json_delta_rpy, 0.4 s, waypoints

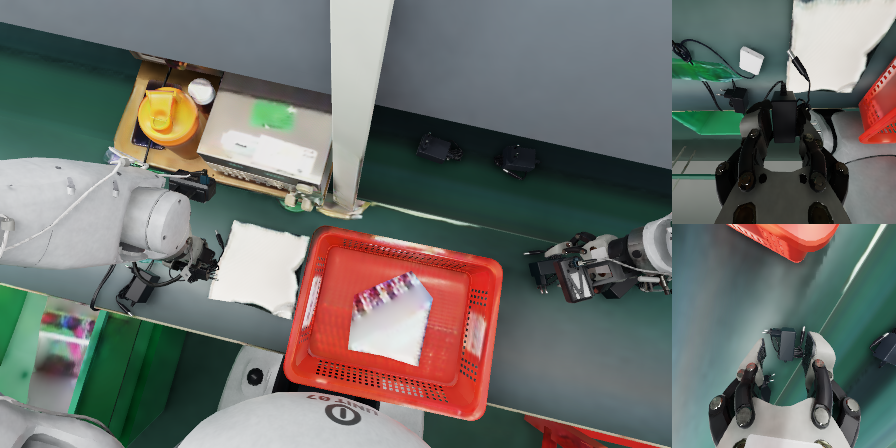R 384 -352 95, -22 42 -88, 88 47 1, 51. L 247 289 135, -11 1 -99, -2 -100 -1, 30. Camera 229 30 897, 17 4 -98, 23 -97 0

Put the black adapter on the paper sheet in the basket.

{"right": {"position": {"x": 14.5, "y": -20.6, "z": -14.3}, "rotation": {"roll": 0.0, "pitch": 0.4, "yaw": -5.8}}, "left": {"position": {"x": -9.3, "y": -130.3, "z": 26.2}, "rotation": {"roll": -0.7, "pitch": -4.1, "yaw": -32.4}, "grip": 0.06}}
